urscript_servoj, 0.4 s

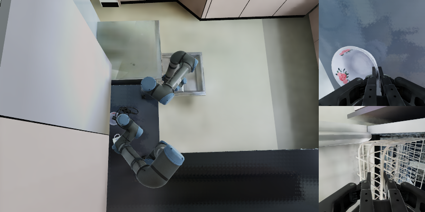R joints -217 -198 -91 -10 128 133, -137 -541 277, 71 -7 -70, 70 2 71, 24. L joints -132 -84 -140 -30 96 69, 235 -42 933, 27 -10 -96, -89 34 -29, 6. Camera -76 141 2418, 0 -20 -98, -100 2 0
servoj([-3.7865, -3.4507, -1.5842, -0.1662, 2.2262, 2.3270]) # right
rq_move(185) # right
servoj([-2.2980, -1.4736, -2.4415, -0.5222, 1.6745, 1.2109]) # left
rq_move(238) # left

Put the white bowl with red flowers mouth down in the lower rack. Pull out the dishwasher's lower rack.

servoj([-3.7995, -3.4147, -1.6126, -0.1026, 2.1403, 2.3478]) # right
rq_move(186) # right
rq_move(255) # left
